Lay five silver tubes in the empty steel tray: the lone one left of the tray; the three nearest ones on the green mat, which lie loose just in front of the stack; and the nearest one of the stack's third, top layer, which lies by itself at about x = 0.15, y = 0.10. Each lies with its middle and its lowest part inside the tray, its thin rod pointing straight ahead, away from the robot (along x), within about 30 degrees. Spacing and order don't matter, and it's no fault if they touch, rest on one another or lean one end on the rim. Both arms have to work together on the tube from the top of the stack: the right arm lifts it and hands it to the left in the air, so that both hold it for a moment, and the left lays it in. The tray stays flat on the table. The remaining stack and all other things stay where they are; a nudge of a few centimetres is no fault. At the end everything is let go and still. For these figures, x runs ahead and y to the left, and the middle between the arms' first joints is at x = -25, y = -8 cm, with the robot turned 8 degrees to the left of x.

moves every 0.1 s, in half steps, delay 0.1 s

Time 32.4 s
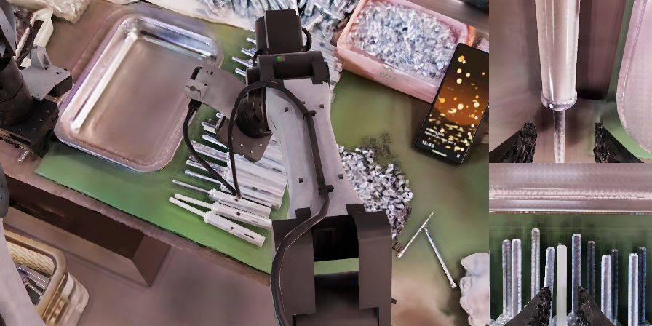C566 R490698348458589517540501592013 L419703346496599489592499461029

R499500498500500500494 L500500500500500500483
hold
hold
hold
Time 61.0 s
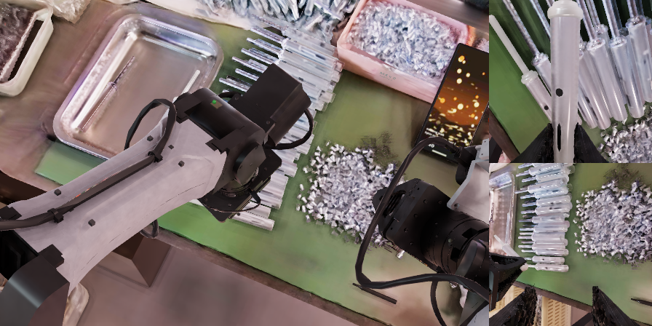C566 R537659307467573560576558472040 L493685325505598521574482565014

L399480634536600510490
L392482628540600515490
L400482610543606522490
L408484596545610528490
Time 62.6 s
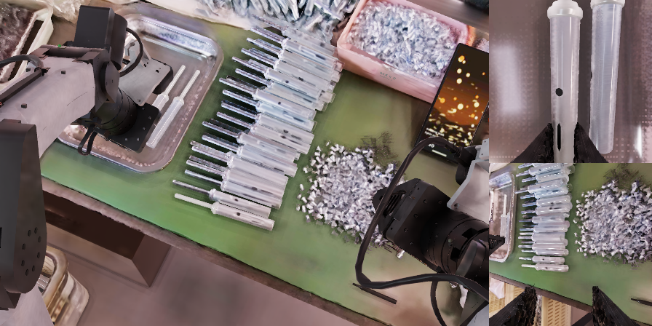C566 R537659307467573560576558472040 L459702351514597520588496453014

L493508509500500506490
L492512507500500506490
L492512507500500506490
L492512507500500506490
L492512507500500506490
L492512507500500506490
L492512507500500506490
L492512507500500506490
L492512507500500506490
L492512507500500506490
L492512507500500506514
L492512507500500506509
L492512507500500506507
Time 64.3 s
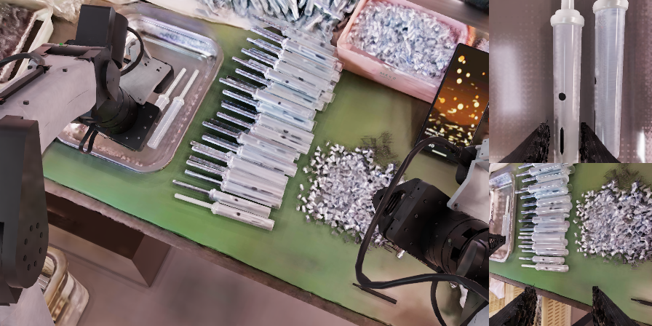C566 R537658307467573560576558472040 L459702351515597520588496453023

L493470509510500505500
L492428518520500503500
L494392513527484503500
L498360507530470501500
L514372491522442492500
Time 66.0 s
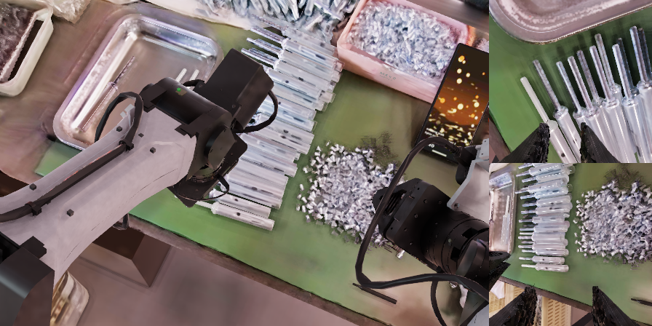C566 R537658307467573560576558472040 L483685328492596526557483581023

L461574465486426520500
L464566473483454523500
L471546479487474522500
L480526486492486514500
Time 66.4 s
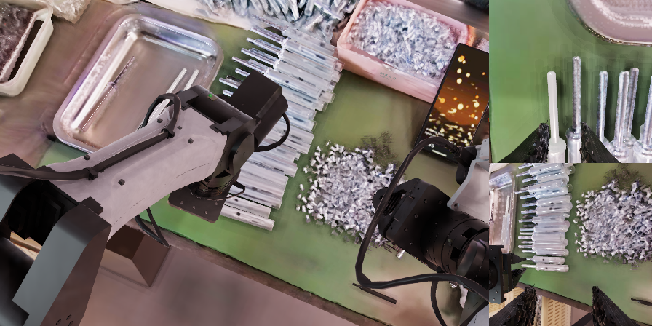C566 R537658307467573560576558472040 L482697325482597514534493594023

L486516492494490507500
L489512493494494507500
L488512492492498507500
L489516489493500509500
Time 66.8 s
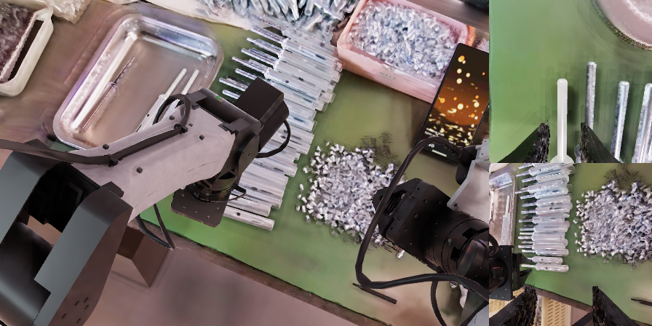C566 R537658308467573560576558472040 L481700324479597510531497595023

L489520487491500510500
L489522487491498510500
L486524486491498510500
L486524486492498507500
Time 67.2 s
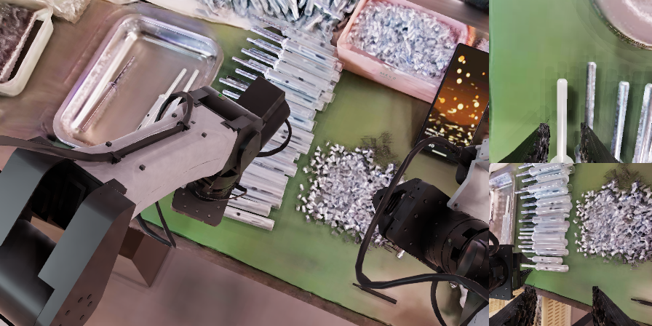C566 R537658308467573560576558472040 L481700324478597509531498595023

L486524486492498507500
L486524486492498507500
L488524485492500507500
L488524485492500507500
L488524485492500507500
L488524485492498507500
L488524485492498507500
L489500489498498505500
L493476492501500502500
L493474494501500502491
L492474495501498502491
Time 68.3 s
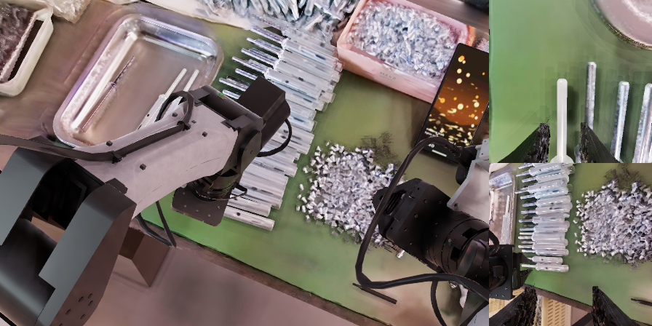C566 R537658308467573560576558472040 L481700324478597509531498595019

L490486491498498505495
L487498488494498507500
L485504484491500510500
L485512482489498511500
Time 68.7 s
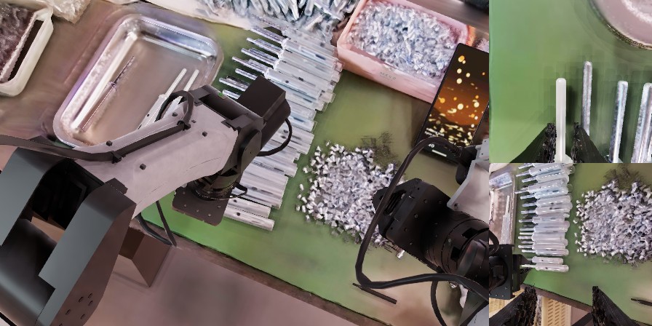C566 R537658308467573560576558472040 L481700324478597509531498595015

L484516480487500511500
L481522479487498511500
L481522479487498511500
L481524477487500511500
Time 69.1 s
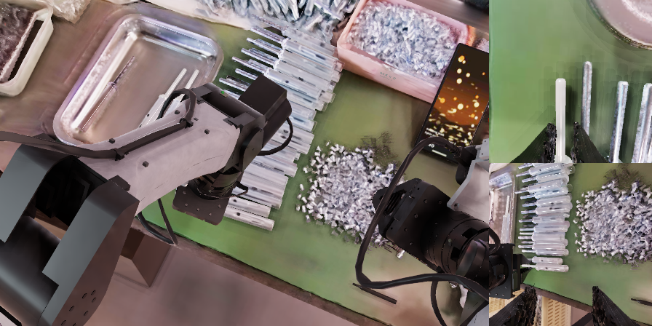C566 R537658308467573560576558472040 L481700324477597508531499595015

L481524477487500511500
L483524477487500511500
L483524477487498511500
L481524477487498511500
L481524477489498511500
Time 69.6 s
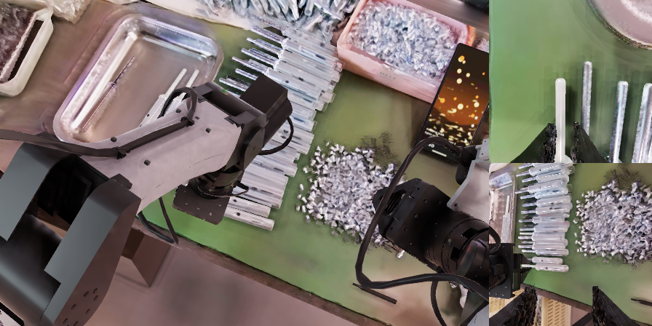C566 R537658308467573560576558472040 L481700324477597507531500595015

L481524477489500511500
L481524477489500511500
L481524477489500511500
L489498489499500503500
L499472498509500495500
L495476491507500495506
L491478486505500496506
L489480487
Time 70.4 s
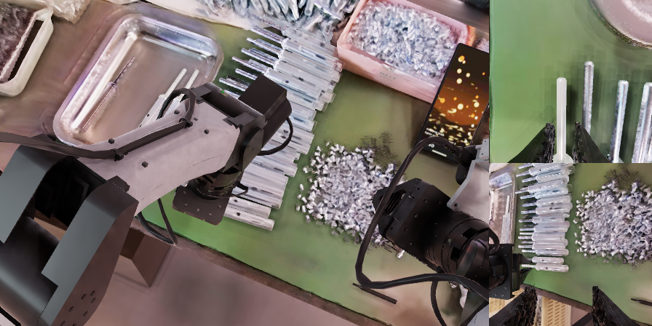C566 R537658308467573560576558472040 L481700324478597508531499595019

L490480491
L494476496
L495474498
L495474498
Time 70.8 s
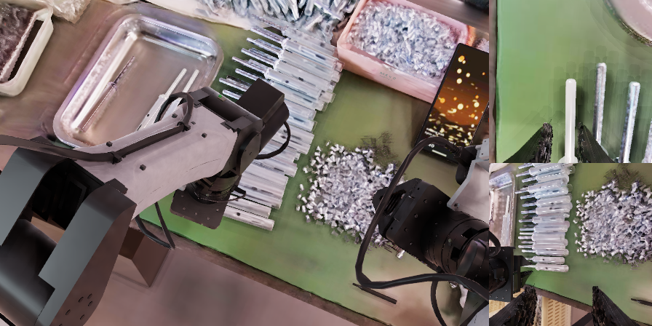C566 R537658308467573560576558472040 L481701323478597507531500595019

L495474498
L493474498
L493478498
L492488496
L491496493
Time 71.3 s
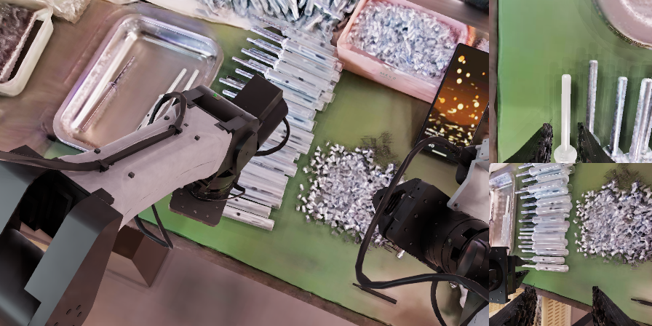C566 R537658308467573560576558472040 L481698323480597510531496595019

L491498493
L491498493
L492496495
L492496495
L492496495
L492496495
L492496495
L492496495
L492496495
L492496495
L492496496
L494496496
L494498496
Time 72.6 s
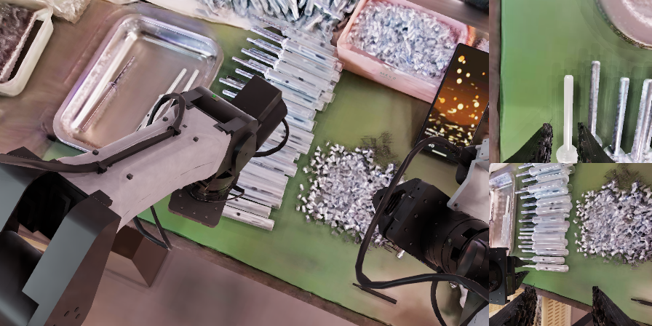C566 R537658308467573560576558472040 L481698323480597510531496595019

L492498496
L494498496
L494498496
L494498496
L493506494497500503505
L495512491495500504505
L492518490491500505500
L492524490490500508500
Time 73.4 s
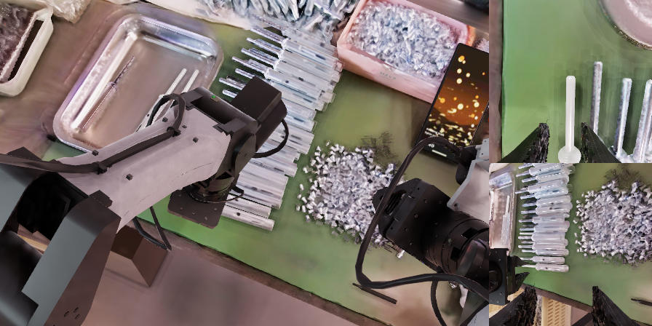C566 R537658308467573560576558472040 L481698323480597510531497595024

L491528488490500508500
L491534486486500509500
L490538485486500509500
L490540485485500510500
L491532488488500509500
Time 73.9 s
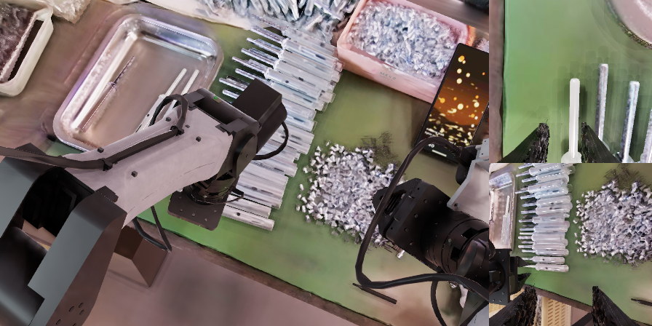C566 R537658308467573560576558472040 L480700322479597508531499595024

L492528490490500508500
L492524490490500508500
L495522491491500505500
L495522491491500505500
L495522491491500505500
L495522491491500505500
L495522491491500505500
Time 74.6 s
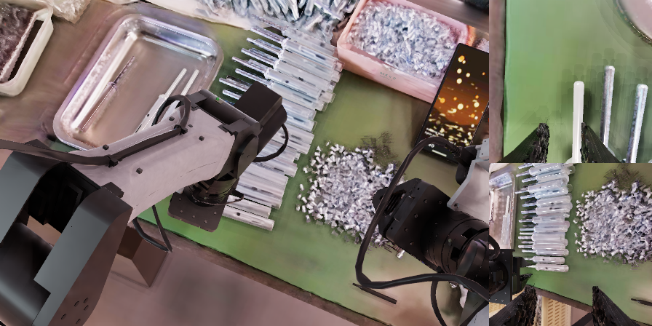C566 R537658308467573560576558472040 L480701321477597506531501595024

L495520491491500505500
L496512495495500504500
L497508497
L497508497
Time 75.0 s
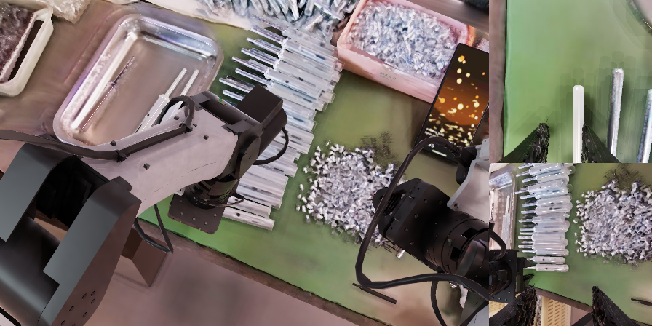C566 R537658308467573560576558472040 L479702321476597505531503595024

L497508497497500503476
L497508497497500503476
L498506494496500501492
L498508494
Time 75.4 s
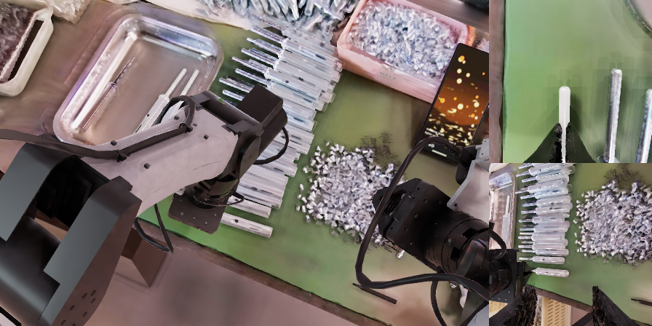C566 R537658308467573560576558472040 L479703321476597505531503595005

L498508494
L498506494
L503474503507500495496
L509440512517500487496
L521396526525510476496
L530358540534520466496
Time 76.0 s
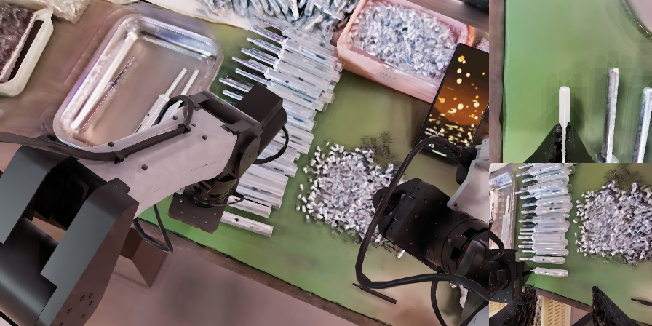C566 R537658308467573560576558472040 L480700322478597507531500595005

L531366559531548469496
L530388579526574479496
L519436602516594492496
L513468621511604500496
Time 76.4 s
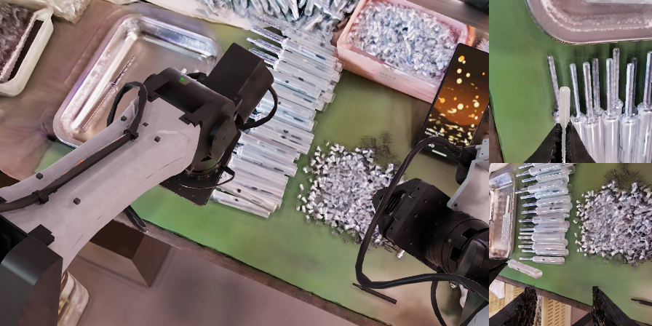C566 R537658308467573560576558472040 L482684331494597522554485583005

L503480655515610501496
L493486676520616501496
L478476686530618501496
L469466689539618500496
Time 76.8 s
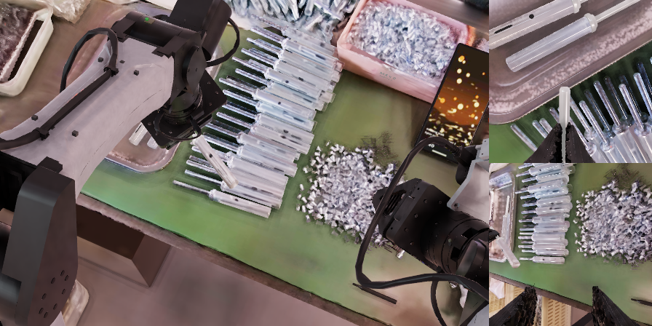C566 R537658308467573560576558472040 L476685349500598521583488554005

L468464666543620507496
L471468645545620511496
L482480611541618519496
L491488595540616521496
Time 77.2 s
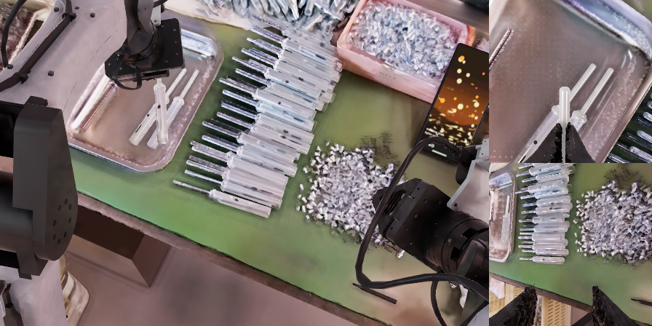C566 R537658308467573560576558472040 L466686370509596527599489504005

L503512571530600518496
L509532559520582514496
L514536548513554506496
L516532543511534500496
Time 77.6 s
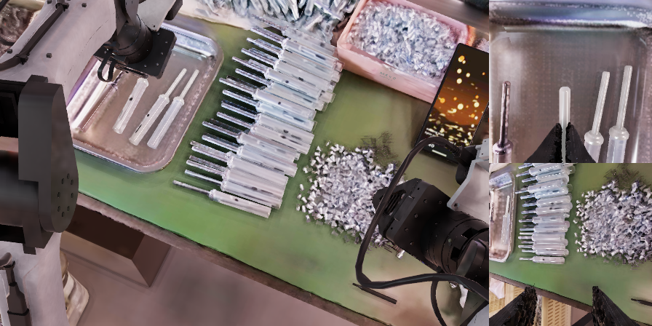C566 R537658308467573560576558472040 L463693374512596524592499460005

L509516535510518498496
L501506532509508501496
L504506526508504499496
L508514521504502499496
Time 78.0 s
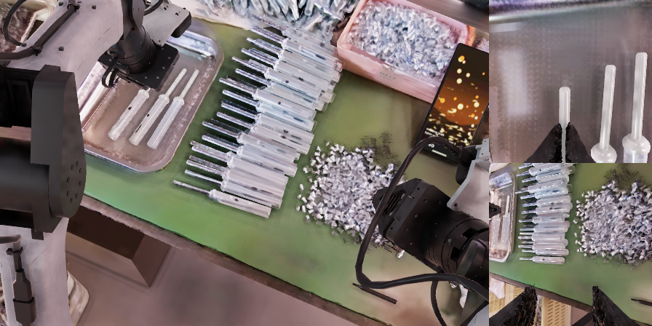C566 R537658308467573560576558472040 L463700373512598518587499451005

L508514521
L508512521506500498496
L507510523506500498496
L508514521
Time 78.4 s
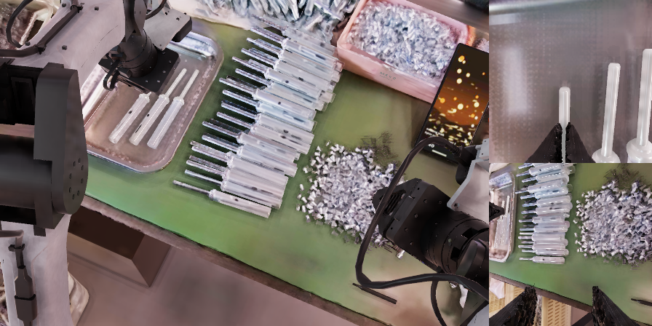C566 R537658308467573560576558472040 L463702373511598517587498451005

L508514521
L506514521506500498496
L506514521
L505514519
L508514521
L508514521
L508514521
L506514521
L506514521506500498514
L505514519504500499511
L504514518504500499508
L504514516
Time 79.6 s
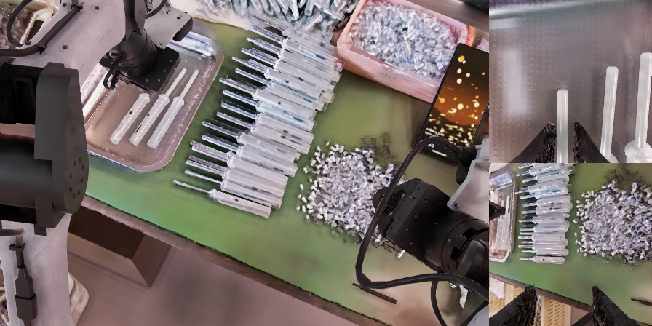C566 R537658308467573560576558472040 L464702373512598517587498451015

L504514516
L506514515
L506468521514500497500
L507422529522500496500
L510392522526484496500
L515362516532468494500
L524358491526440490506
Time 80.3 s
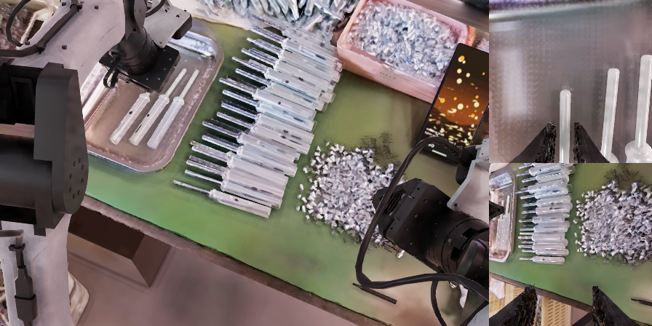C566 R537658308467573560576558472040 L463700374511597519589499454015

L537378463515420484506
L551422430501406480500
L557454408493396481500
L554466383494390485500
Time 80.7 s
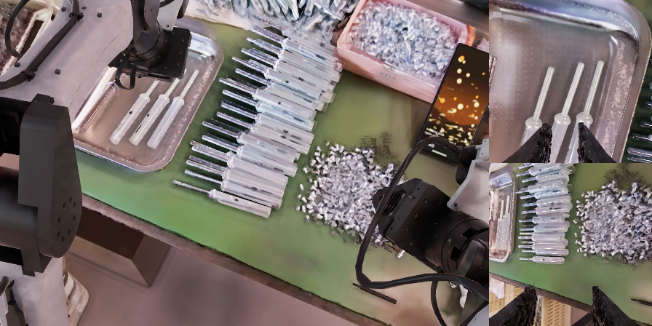C566 R537658308467573560576558472040 L471687365506597525600496491020

L553462373500386489500
L538454373511382489500
L523452380518380491500
L506460402522378490500
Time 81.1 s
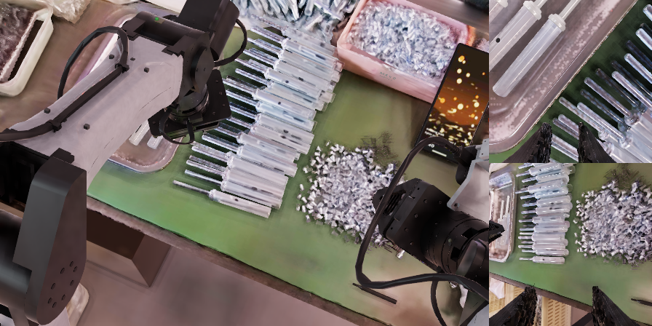C566 R537658308467573560576558472040 L480687345497598521594496533020

L495468423525378486500
L486494445521378488500
L482518458516380492500
L482540470506404500500
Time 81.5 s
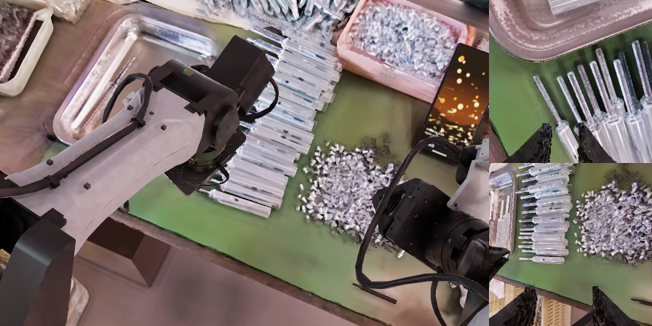C566 R537658308467573560576558472040 L481687331487597522564491577020

L481560477497430510500
L480566480490456514500
L481558479489474515500
L495532493496484506500
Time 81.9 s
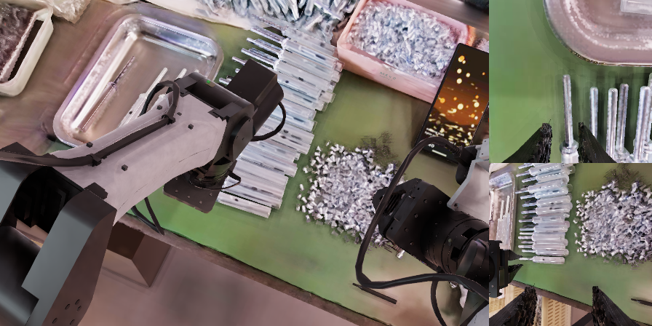C566 R537658308467573560576558472040 L479698327477597511535498594020

L507518506499490498500
L507514506499494498500
L507512506499498498500
L508516505497498499500
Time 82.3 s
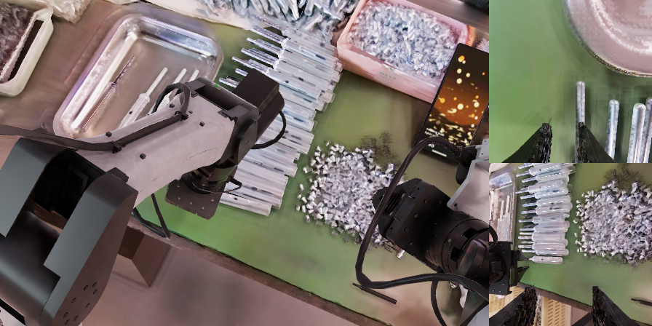C566 R537658308467573560576558472040 L478700326475596508533501595020

L508520504
L507522502
L507522502497498499500
L507522502
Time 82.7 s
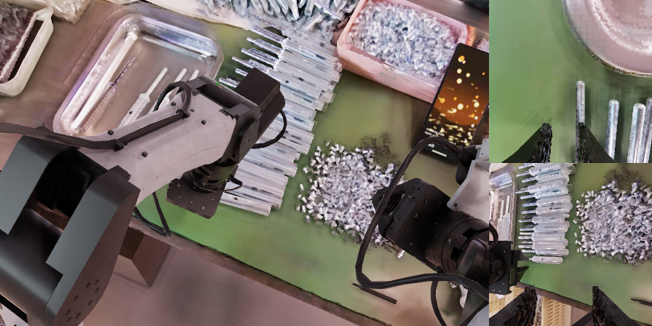C566 R537658308467573560576558472040 L478700326474596507533502595020

L507522502
L507522502
L507522502
L507522502
L507522502
L507522502
L507522502
L507498506503500497500
L506472511509500495500
L506472511509500495500
L508474510509500495500
L507480508507500495515
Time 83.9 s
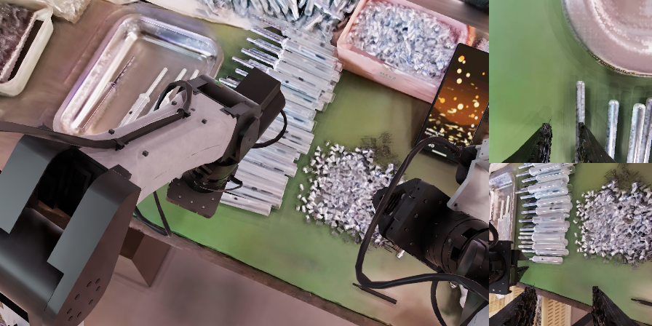C566 R537658308467573560576558472040 L478700326474596507533502595020

L505484507505500496515
L505490507503500497508
L504496505502500499500
L503504501500500500500
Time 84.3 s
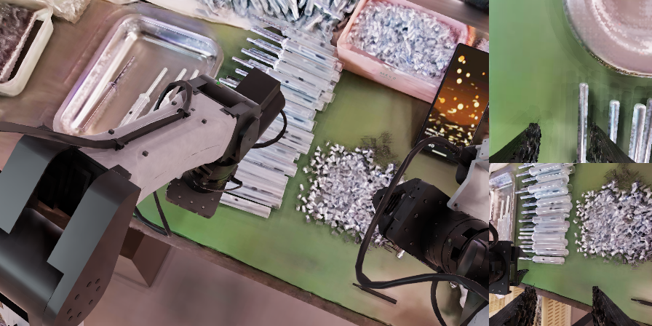C566 R537658308467573560576558472040 L478700326474596507533502595035

L502512499498500501500
L499516498496500501500
L499516498497500503500
L502510499
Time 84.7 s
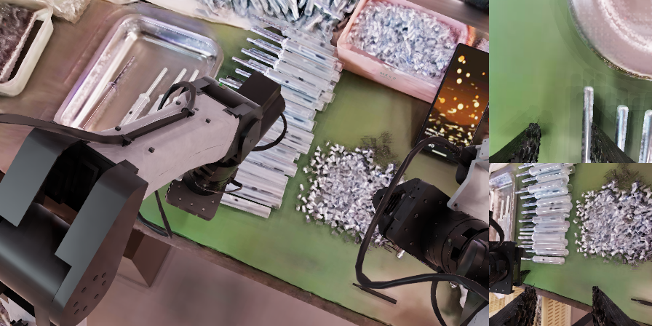C566 R537658308467573560576558472040 L478702326473596505533505594035

L503508501
L501508502
L501508502
L501508502
L501508502
L501508502
L501508502
L501508502498498501465
L501508502498498501465
L499508498498500501486
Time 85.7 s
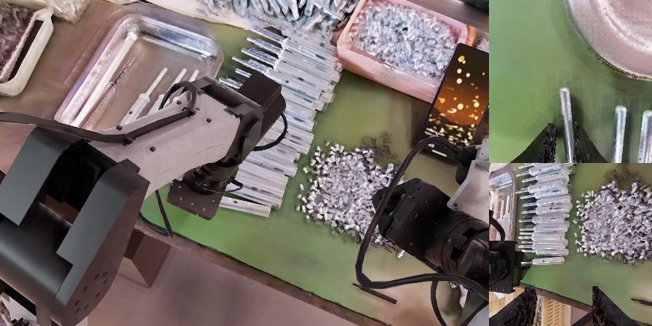C566 R537658308467573560576558472040 L478702326473596505533504594010

L500506496
L499506496
L499506496
L504472505507500495496
L511438511517500487496
L521394526525510476496
L530354540534520466496
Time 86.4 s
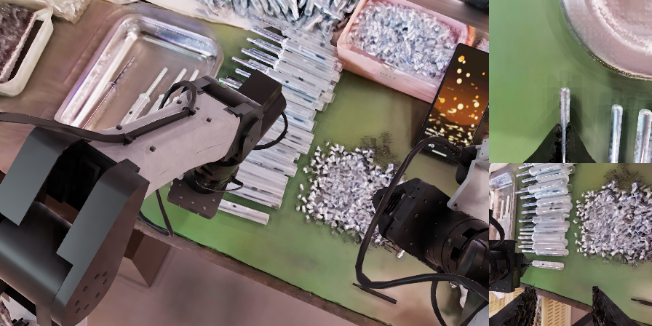C566 R537658308467573560576558472040 L479700327475596508533501594005

L530366562529550470496
L523398579519574482496
L508440602511594494496
L500460620506606498496
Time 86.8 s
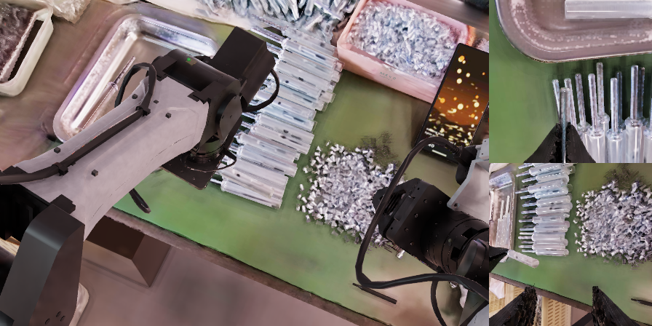C566 R537658308467573560576558472040 L481685337490597522556487582005

L486472651510612498496
L473476668516616498496
L458472674525616499496
L450468673534618500496
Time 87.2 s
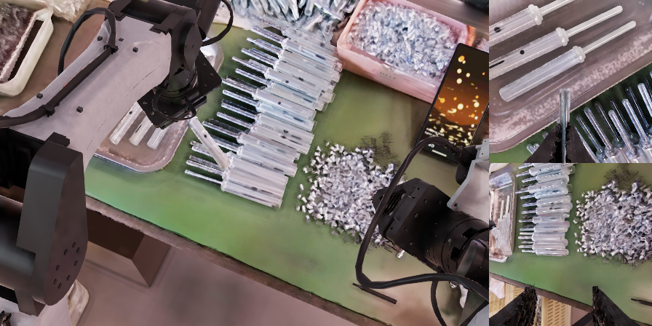C566 R537658308467573560576558472040 L474685356499598522585490552005

L454466650538620505496
L459466631540620511496
L473474600539620518496
L482482584538618522496
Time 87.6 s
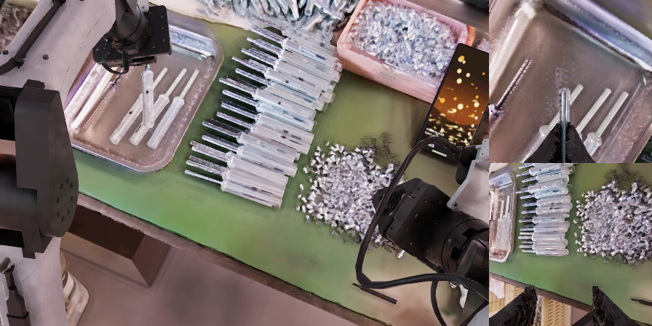C566 R537658308467573560576558472040 L461686376509596528599490503005

L497510561528600517496
L505530547518582515496
L512534538513554506496
L515530533509534501496
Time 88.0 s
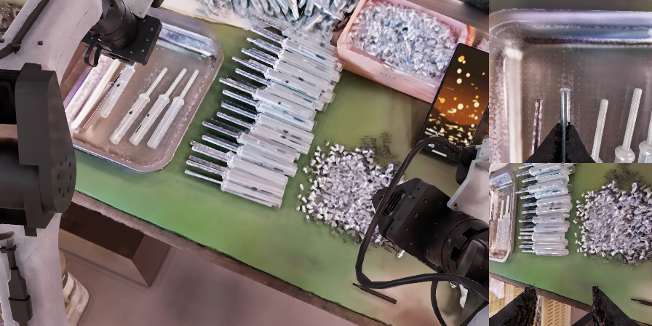C566 R537658308467573560576558472040 L458694380512596525591499459005

L506512528509518501496
L498502524507510502496
L503502518506504500496
L507508512504502499496
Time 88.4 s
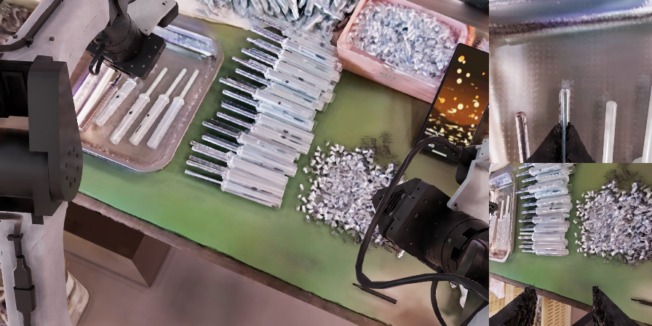C566 R537658308467573560576558472040 L458701379512597519587499450005

L507508512
L507508512504502499496
L504512511
L504516509502500499496
L504516509
L504516509
L504516509
L504516511
L504516509
L502514510
L502516510
L502516510
L502516510502500499514
L502516510502500499511
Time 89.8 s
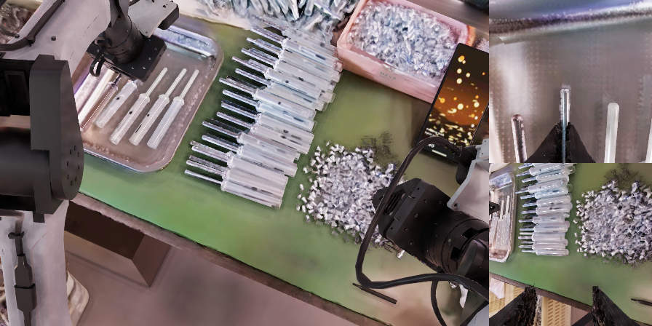C566 R537658308467573560576558472040 L458702378512598518587498450007

L502516510502500499508
L501514508
L501516508
L501516508
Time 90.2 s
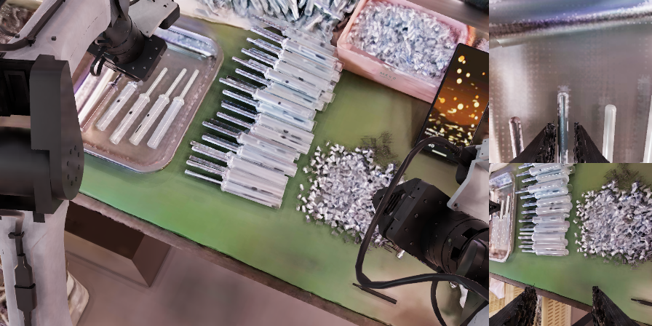C566 R537658308467573560576558472040 L459702379513597518586498450015

L499468509
L500420511506500500500
L499384498
L499356479
L496360444502500499500
